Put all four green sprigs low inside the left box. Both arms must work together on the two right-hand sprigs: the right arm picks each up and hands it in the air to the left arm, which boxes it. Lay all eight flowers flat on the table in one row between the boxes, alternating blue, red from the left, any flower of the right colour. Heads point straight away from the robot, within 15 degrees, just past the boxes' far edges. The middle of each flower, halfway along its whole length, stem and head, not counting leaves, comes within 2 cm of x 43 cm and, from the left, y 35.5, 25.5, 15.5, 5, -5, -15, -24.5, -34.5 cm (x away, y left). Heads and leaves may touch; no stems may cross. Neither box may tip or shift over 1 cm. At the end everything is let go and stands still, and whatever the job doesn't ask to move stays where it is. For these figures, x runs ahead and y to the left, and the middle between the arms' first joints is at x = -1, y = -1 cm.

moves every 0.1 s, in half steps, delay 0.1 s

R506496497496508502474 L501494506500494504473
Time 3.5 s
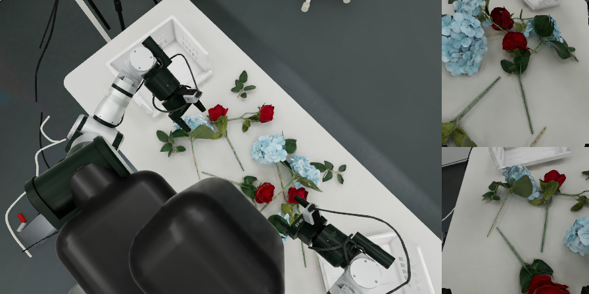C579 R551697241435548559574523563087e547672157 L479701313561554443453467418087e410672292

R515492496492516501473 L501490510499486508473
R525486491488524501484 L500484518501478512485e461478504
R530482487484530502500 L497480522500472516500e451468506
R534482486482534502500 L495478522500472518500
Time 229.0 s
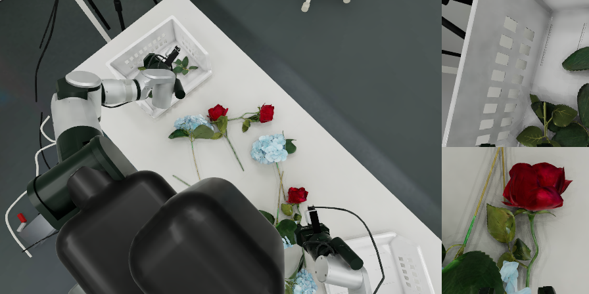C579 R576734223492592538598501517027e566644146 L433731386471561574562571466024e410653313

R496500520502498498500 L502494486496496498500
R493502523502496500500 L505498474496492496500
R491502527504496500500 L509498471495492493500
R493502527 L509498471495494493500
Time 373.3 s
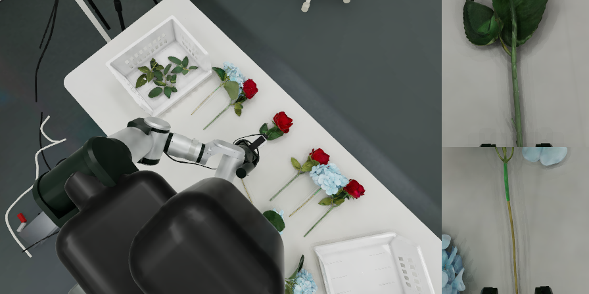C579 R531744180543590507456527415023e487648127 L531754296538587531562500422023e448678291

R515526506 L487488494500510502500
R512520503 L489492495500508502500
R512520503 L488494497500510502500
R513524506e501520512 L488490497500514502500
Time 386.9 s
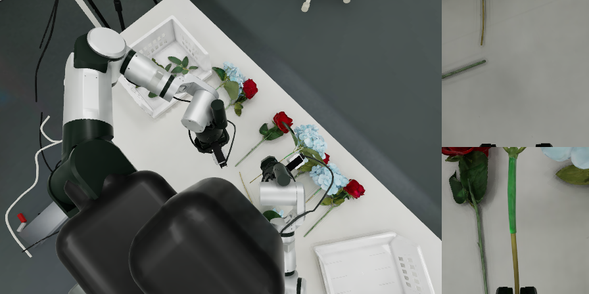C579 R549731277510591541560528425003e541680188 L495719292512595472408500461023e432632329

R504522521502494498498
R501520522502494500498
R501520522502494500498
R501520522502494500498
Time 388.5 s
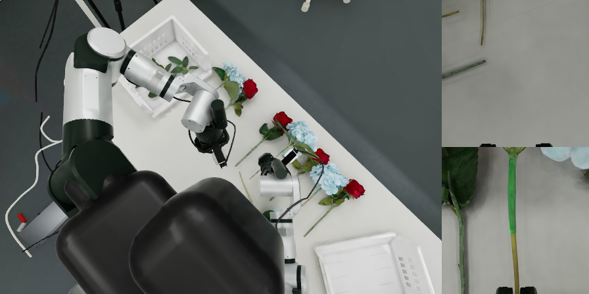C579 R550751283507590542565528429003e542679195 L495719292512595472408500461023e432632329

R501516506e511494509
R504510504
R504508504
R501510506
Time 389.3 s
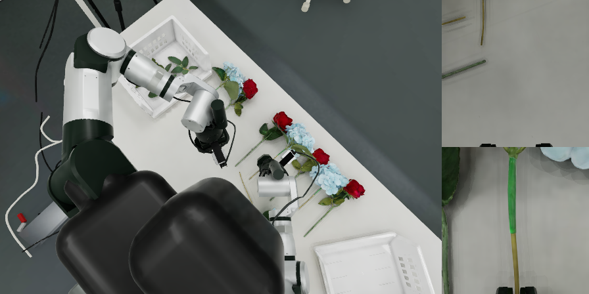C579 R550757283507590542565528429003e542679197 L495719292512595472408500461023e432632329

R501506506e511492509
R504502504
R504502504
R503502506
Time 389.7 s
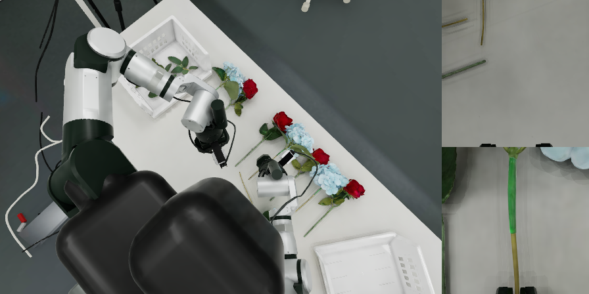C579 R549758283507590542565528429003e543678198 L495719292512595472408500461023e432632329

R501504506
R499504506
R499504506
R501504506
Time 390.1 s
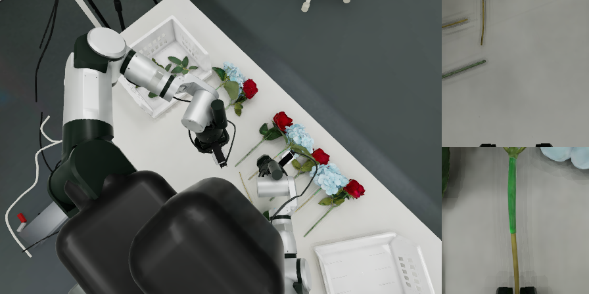C579 R550760283508590542565527429003e543678198 L495719292512595472408500461023e432632329

R501502508e509492509
R501502506e511492509
R504504504
R502506504
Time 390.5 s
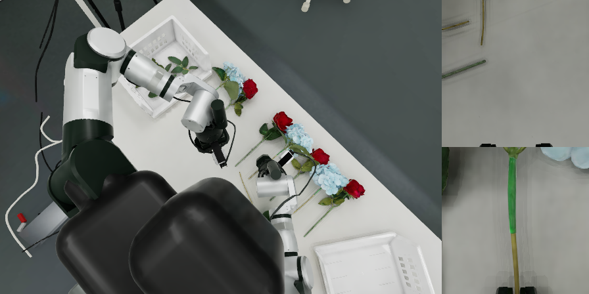C579 R550761283507590542565528429003e544677199 L495719292512595472408500461023e432632329

R501504506
R501500506
R501498506
R501498506
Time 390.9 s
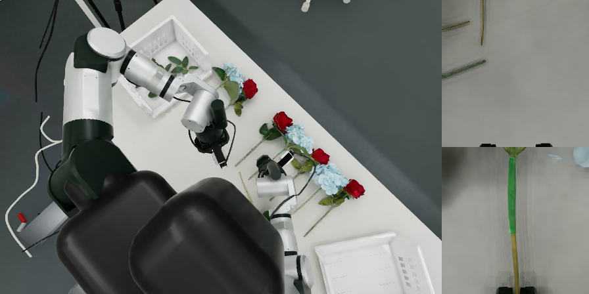C579 R550762283508590542565527429003e544677200 L495719292512595472408500461023e432632329

R501496506502500500522
R499496506502500500522
R500498504500500500516
hold
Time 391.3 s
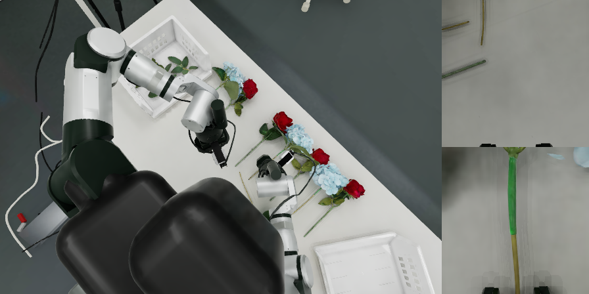C579 R550762283508590542565528429022e544677200 L495719292512595472408500461023e432632329

hold
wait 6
R498488496 L505504493
R499478490 L512506485
R500476484 L516508482
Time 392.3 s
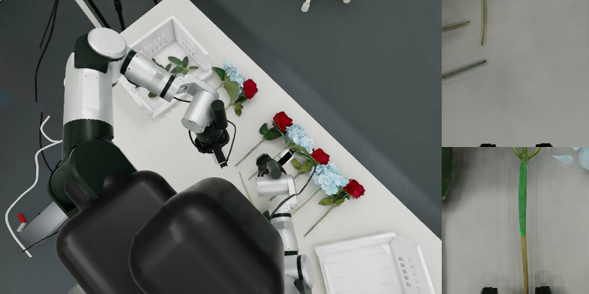C579 R549759284507590543565528430023e544677199 L496719291512595472408500461023e433633329

R502476482 L516510484
R501482490 L509508489
R508486485 L510506487
R511486479 L514508484
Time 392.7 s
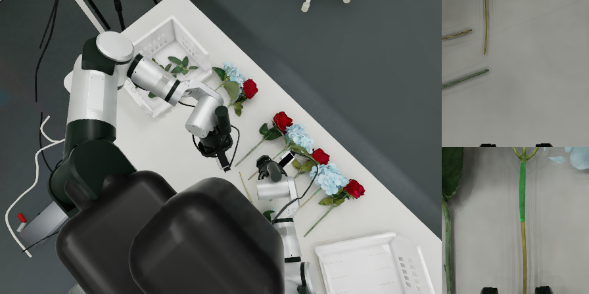C579 R549756282507590543566528430023e546677195 L498720289512595472408500461023e436635328

R515484474498502498500 L516508480
R511484475 L516510482
R511484475498502498500 L516510482
R513482475 L516510480
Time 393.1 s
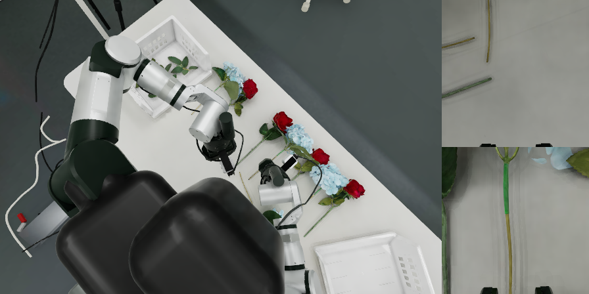C579 R551752277508590542565527429023e548677190 L501722286512595472408500461023e439638328

R513482475498502498500 L516508480
R510488481 L512506485
R510490481498504500500 L512508487
R515488476 L514510484
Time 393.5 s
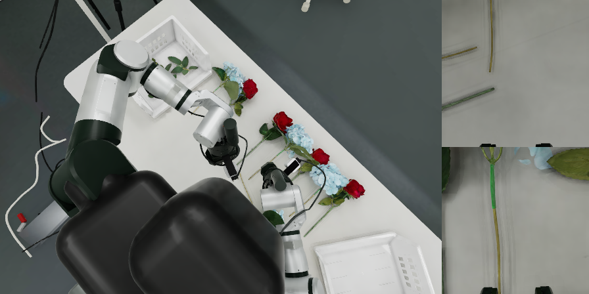C579 R552749273509591541564526428023e550676186 L505723282512595472408500461023e443640326

R517488472496502498500 L516510480
R517490474 L516508480
R517488476498504498500 L516508482
R517488472 L516510482
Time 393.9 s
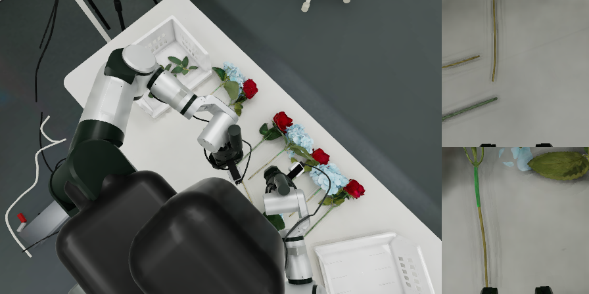C579 R555747269511591540564525427023e552675183 L507724279512595472408500461024e447643325

R515488472496504498500 L516510482
R515490474 L514508482
R515490478 L514508482
R517490474498502498500 L516510482500500502500
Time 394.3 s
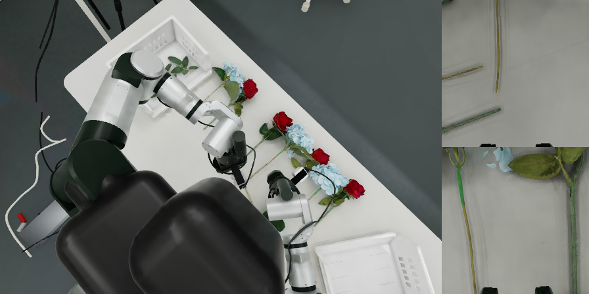C579 R558744265512591538563523426023e554674179 L511726275512595472408500461024e451645323

R517488472496504498500 L516510480
R515488474 L516508480e516522484
R517488474498502498500 L516508482e516522484
R515488472496504498500e497498477 L516510480
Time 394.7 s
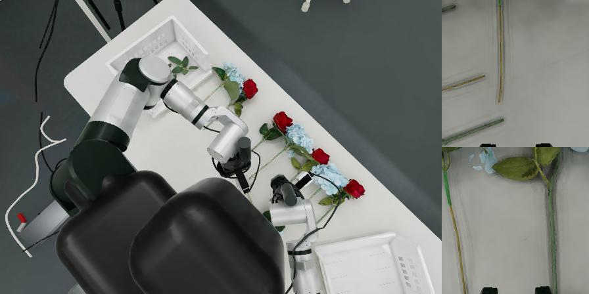C579 R561741259514592537562521424023e555672174 L514728272512595472408499461024e455648321

R515488472e497498477 L516510480
R515490478 L514508482
R517490476498502498500 L512508483
R515488474496504498500 L514508484
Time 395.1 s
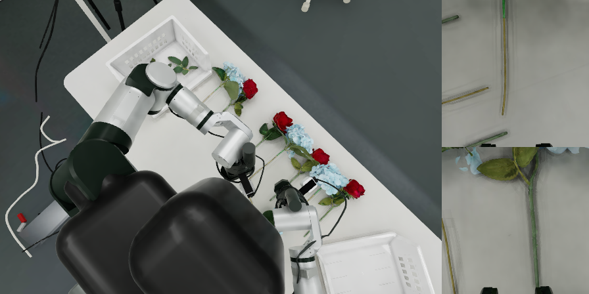C579 R563739255515592535561520423023e556671170 L517729269512595471408499461024e458651319

R515488472 L514508482
R515488474 L514508482
R517488474498502498500 L514508484
R515486474498504498500 L514508484
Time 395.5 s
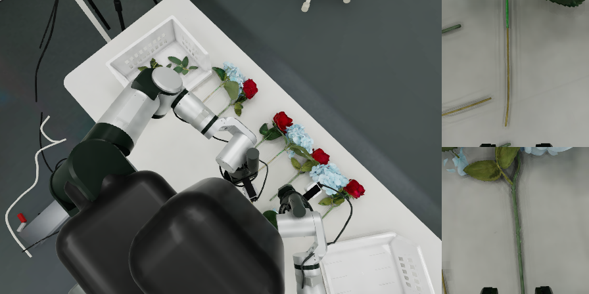C579 R566737250517593534560518422023e557669166 L520731265512595471408499461024e461653316

R515488474496504498500 L514508484
R515490474 L512508483
R515488476498502498500 L510506487
R515488474498504498500 L507506489
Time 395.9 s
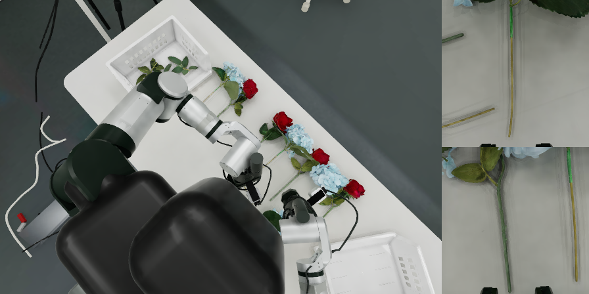C579 R569734246518593532559516421023e558667163 L523732263512595471408499461024e464654314

R515488474 L507506491
R515488472496502498500 L507504491
R515488474 L507504491
R515488474496504500500 L507504491
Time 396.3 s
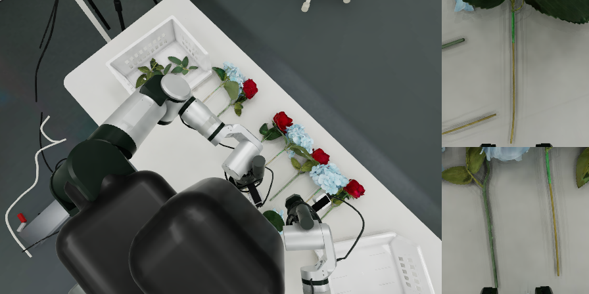C579 R571732240520593530558514419023e559664159 L524733261512595471408499461024e466655312

R517488474e496492481 L507504491
R515486476498502498500e496494481 L505504491
R513488475498504498500 L503504494
R515488474
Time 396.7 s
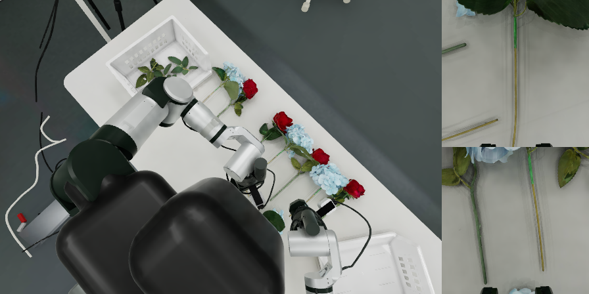C579 R574730237521593529556513418023e559662156 L525733260512595471408499461024e467655311

R515488474496502498500
R515488474
R515486474498502498500
R517486474498504498500
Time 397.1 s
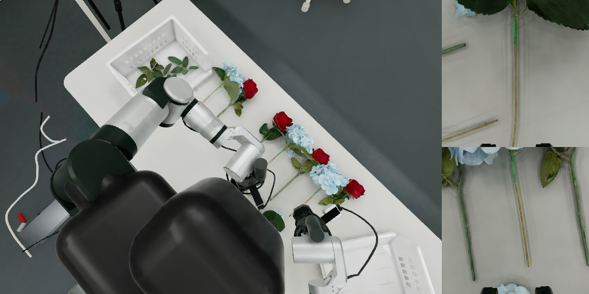C579 R577727231523594526555510417023e560658152 L525733259512595471408499461024e467655311

R515486478
R513488477498502498500
R515488478
R515486478498502498500
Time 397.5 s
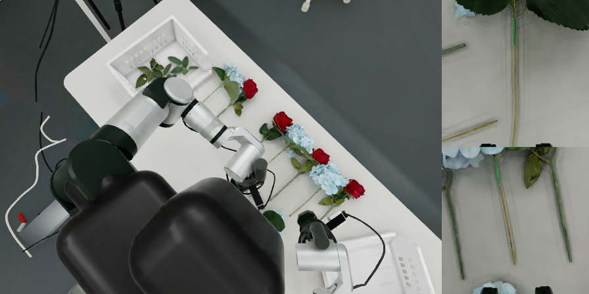C579 R580725226524594525553509416023e561654148 L525733259511595471408499461024e467655311

R515486476498504498500
R513486475
R515488476498502498500
R517486476e496488483
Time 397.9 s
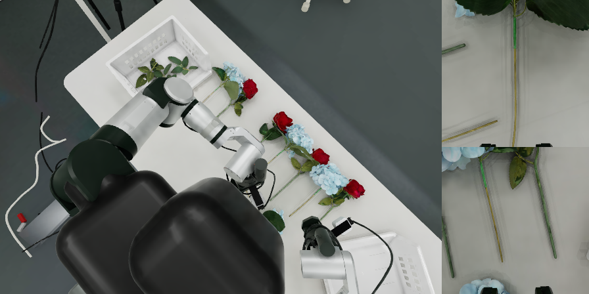C579 R582722222525594523552507415023e561651145 L525733259511595471408499461024e467655311

R515486478498502498500
R513488477
R513488477496502498500
R515488476
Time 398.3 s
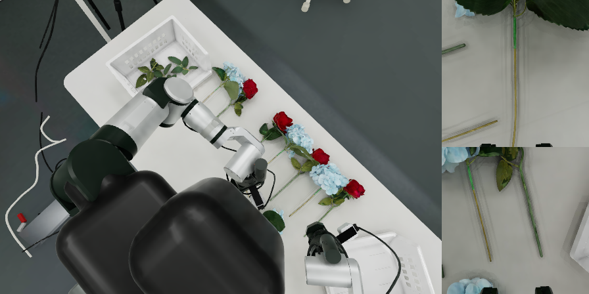C579 R585720218527594522551505414023e561648142 L525733259511595471408499461024e467655311

R515486478498502498500
R513488477
R510488483500502498500
R510490483
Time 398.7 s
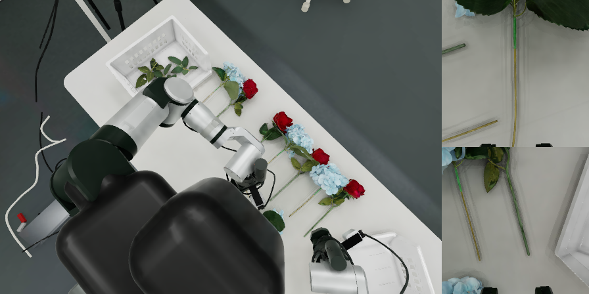C579 R587717212528594520550503413023e561643139 L525733259511595471408499461024e467655311

R510490485498502500500
R510492485
R510492487
R507494489498502498500
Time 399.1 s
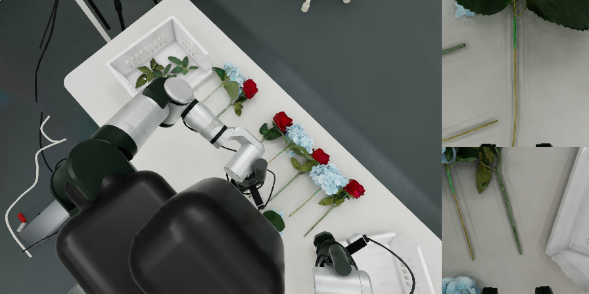C579 R589716210528594519549503413023e561641138 L525733259511595471408499461024e467655311

R507494493
R505494491
R505494489
R505496493
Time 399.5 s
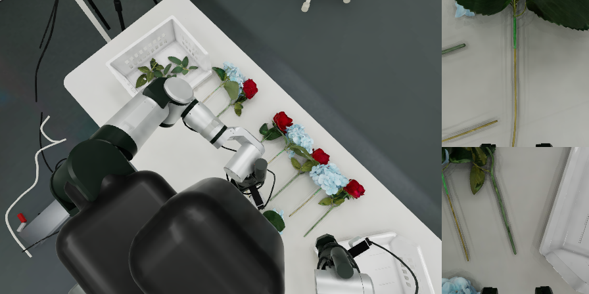C579 R590715208529594518548502412023e561639137 L525733259511595471408499461024e467655311

R505496495
R505496495
R505496495
R505496495
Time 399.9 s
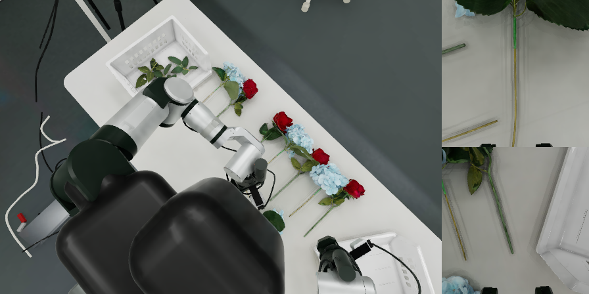C579 R591714207529594518548502412023e561637136 L525733259511595471408499461024e467655311

R505496495498502498500
R505496495
R505496495
R503496494
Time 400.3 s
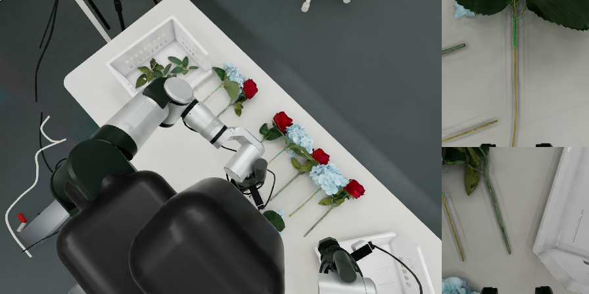C579 R591714206530594517547501412023e561637136 L525733259511595471408499461024e467655311

R503496494
R502496496
R504496496
R504496496
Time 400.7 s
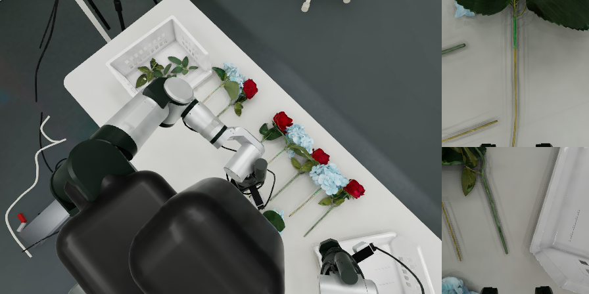C579 R592714205530594517547501412023e561636135 L525733259511595471408499461024e467655311

R502496496
R502498498
hold
hold
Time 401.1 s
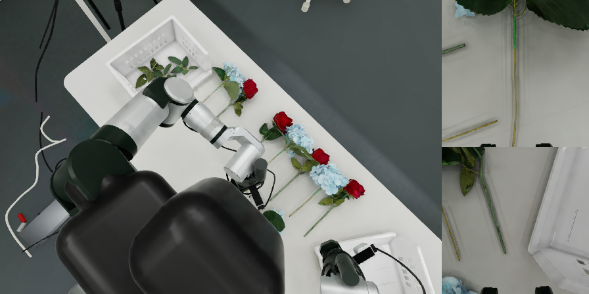C579 R592713204530594517547501412023e561635135 L525733259511595471408499461024e467656311

hold
L500510496
L503522494
L501530490
L501530490500502502500
L499518494
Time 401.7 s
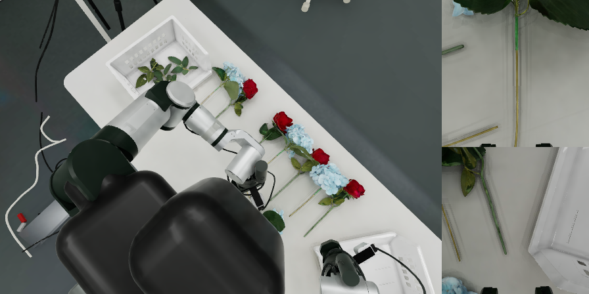C579 R592713205530594517547501412023e561635135 L526738258511595472408500461024e468657309

L501518494
L501524492
L499530490
L499530490
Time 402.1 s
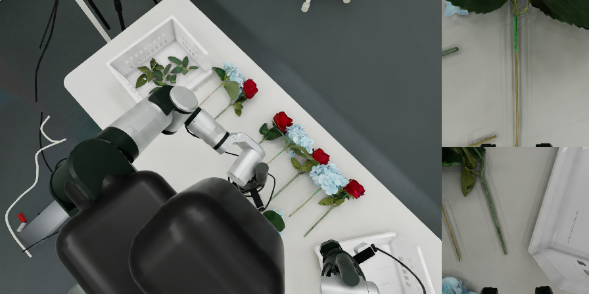C579 R592713205530594517547501412023e561635135 L527743257511595472408499462024e469660306

L499530490
L501528490
L501530490500502500500
L501520492
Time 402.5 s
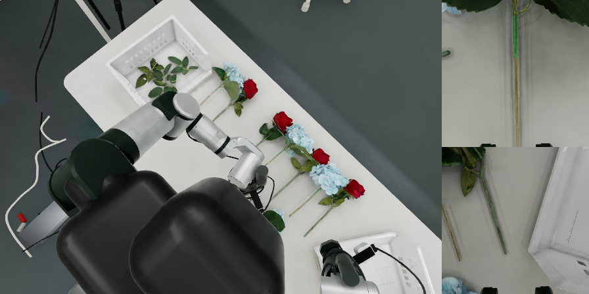C579 R592713205530594517547501412023e561635135 L528748256511595472408499462024e470662303

L499520492
L501526492
L499530490
L501530490
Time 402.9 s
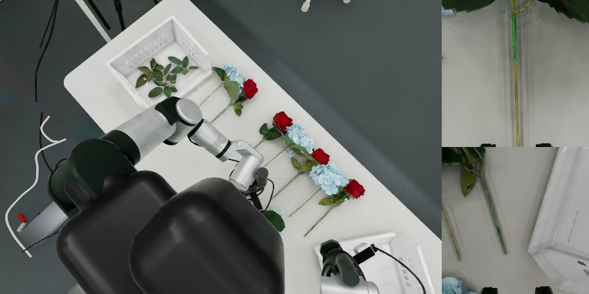C579 R592713205530594517547501412023e561635135 L528752254511595472407500462024e471664300

L501522492
L499522492
L499526492
L499528490
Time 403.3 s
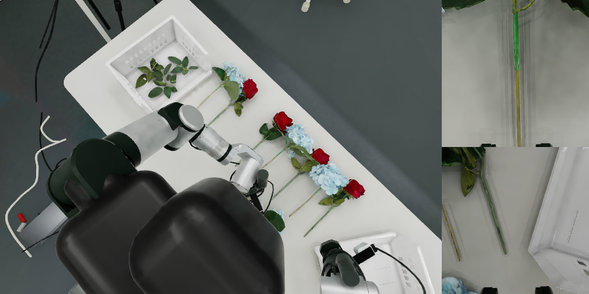C579 R592713205530594517547501412023e561635135 L529757253511595472407500463024e472666296

L499528490
L499528488
L499524490
L499512494
